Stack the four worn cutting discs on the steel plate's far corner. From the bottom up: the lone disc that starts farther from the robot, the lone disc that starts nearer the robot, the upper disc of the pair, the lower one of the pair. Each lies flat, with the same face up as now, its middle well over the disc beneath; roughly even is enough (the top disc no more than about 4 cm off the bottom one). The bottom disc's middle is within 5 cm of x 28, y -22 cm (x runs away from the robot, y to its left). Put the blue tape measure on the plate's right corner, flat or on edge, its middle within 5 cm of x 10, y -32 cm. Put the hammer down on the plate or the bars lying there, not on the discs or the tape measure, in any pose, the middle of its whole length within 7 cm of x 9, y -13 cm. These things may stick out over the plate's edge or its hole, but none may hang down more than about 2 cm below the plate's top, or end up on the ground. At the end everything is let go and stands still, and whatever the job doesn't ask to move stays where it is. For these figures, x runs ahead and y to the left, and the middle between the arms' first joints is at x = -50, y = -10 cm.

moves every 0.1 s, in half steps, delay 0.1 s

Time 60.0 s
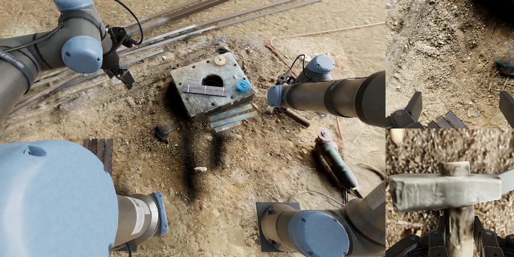C567 R610700362500600500562500578032 L430644358500600500583500445087

R500500500500500500486
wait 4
R500478500
R500458500
R501420502
R500400504
R500404504
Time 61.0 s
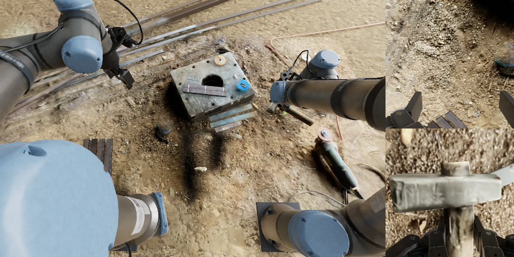C567 R610692362500600499562500578032 L430644358500600500583500445087

R500426504
R500464504
R500482504
hold
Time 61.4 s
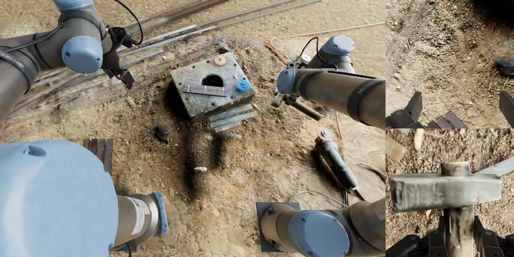C567 R610681362500600500562500578032 L430644358500600500583500445087

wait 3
R494474502
R489452505
R450426510501496502490
R414420518500492500490
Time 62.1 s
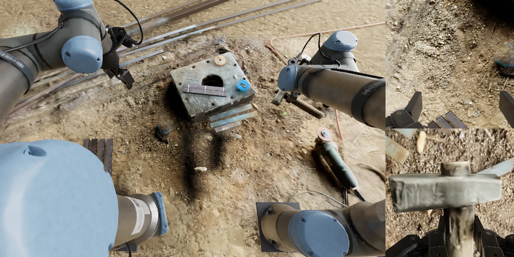C567 R609675363500600500562500578032 L430644358500600500583500445087

R374432523500482500490
R362452526500478500490
R351476526500472500490
R350484529500470500490
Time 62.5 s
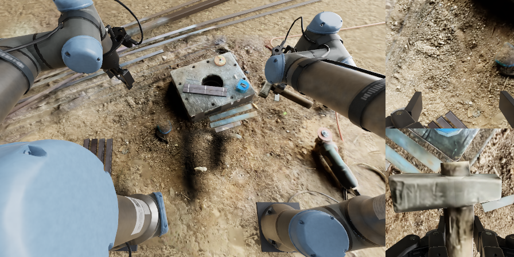C567 R584664367500600500552500586032 L430644358500600500583500445087

R348494530500466500490
R350500529500466500490
R349504527500466500490
R349504527499466498490
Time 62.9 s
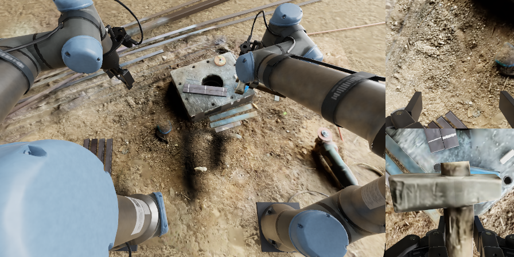C567 R556663373499600501533499594032 L430644358500600500583500445087

R349506527499468498490
R350506529499470498490
R350518529498474501490
R352526528498476501490
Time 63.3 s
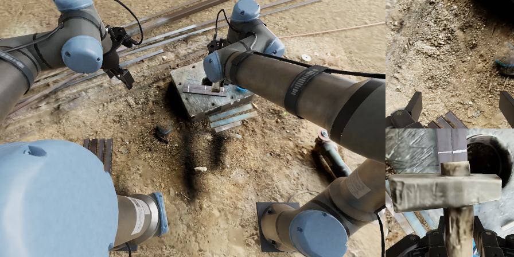C567 R533663377500600501516499599032 L430644358500600500583500445087

R371544522498486501490
R389552519499494498490
R427558512
R450552510
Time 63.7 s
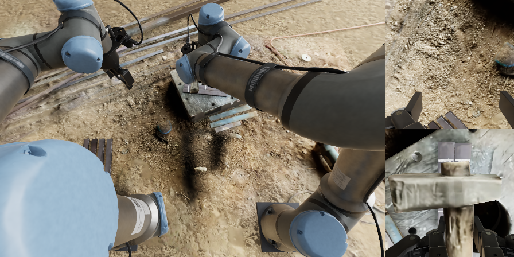C567 R510671382500600500508500600032 L430644358500600500583500445087

R480544504
R488536503
R496526502
R500524500
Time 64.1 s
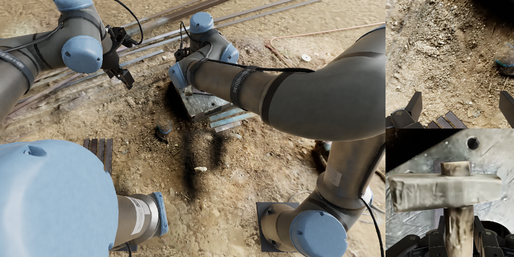C567 R505678383500600500508500600032 L430644358500600500583500445087

R502516499500500500540
R502510499500500500540
R502504499500500500540
R503504497500500500540
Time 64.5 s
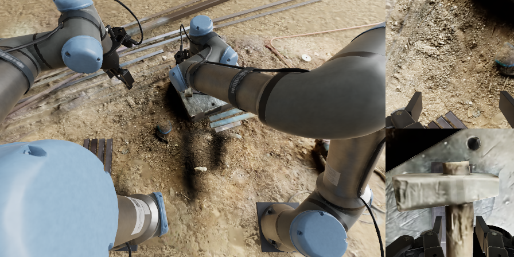C567 R505680383499600500508500600047 L430644358500600500583500445087

R503504497500500500534
R503504497499500498522
R502500499499500498510
hold
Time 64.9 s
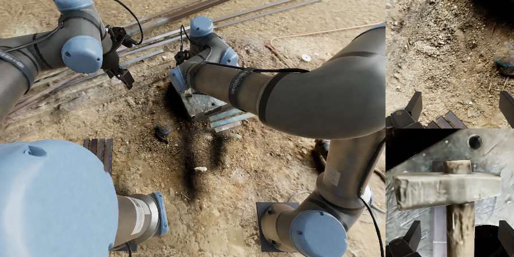C567 R505680383500600500508500600087 L430644358500600500583500445087

hold
hold
R504476498
R507452497
R539410490
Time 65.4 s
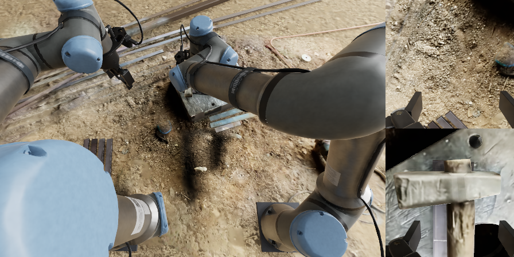C567 R506677382500600500508500600087 L430644358500600500583500445087

R568390485
R608394473
R627414468
R646442462
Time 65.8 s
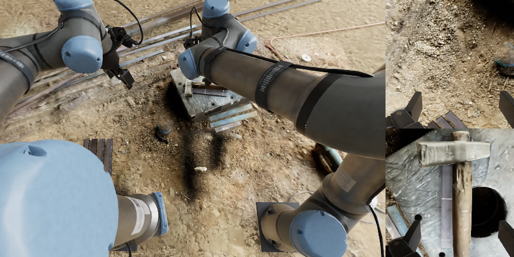C567 R518661379500600500508500600087 L430644358500600500583500445087

R650452460
R652466460
R654470459
R655474461
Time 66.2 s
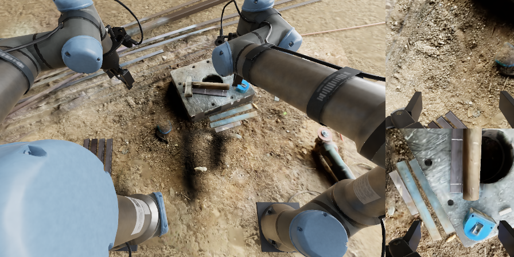C567 R548652371500600500508500600087 L430644358500600500583500445087

R656476458
R654474459
R654476459
R650476460
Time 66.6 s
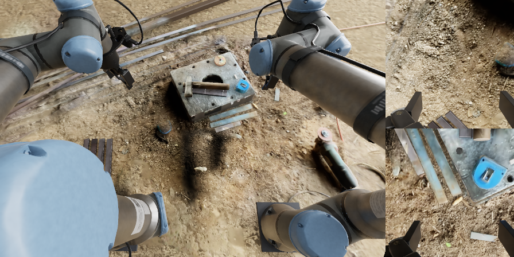C567 R576648364500600500508500600087 L430644358500600500583500445087

R650478460
R616482468
R587486475
R540492488
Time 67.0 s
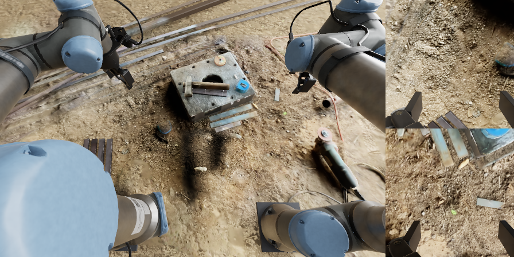C567 R598645358500600500508500600087 L430644358500600500583500445087

R519496494
hold
hold
hold
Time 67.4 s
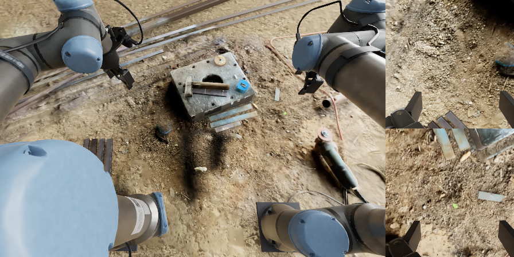C567 R600645357500600500508500600087 L430644358500600500583500445087

hold
hold
hold
hold
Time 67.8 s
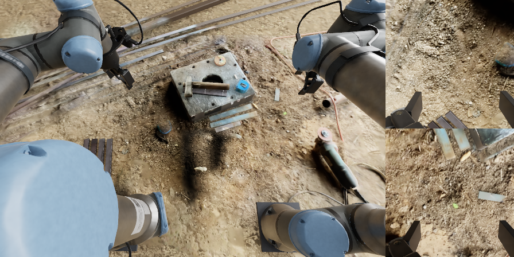C567 R600645357500600500508500600087 L430644358500600500583500445087

hold
hold
hold
hold
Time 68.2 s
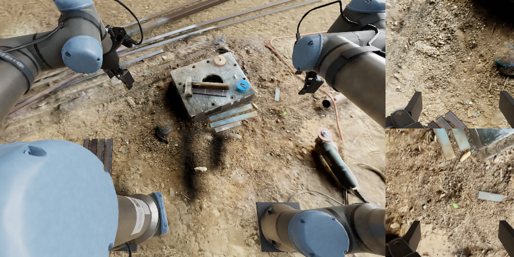C567 R600644357500600500508500600087 L430644358500600500583500445087

hold
hold
hold
hold
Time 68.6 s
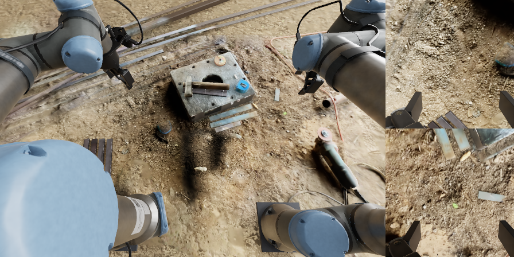C567 R600644357500600500508500600087 L430644358500600500583500445087

done
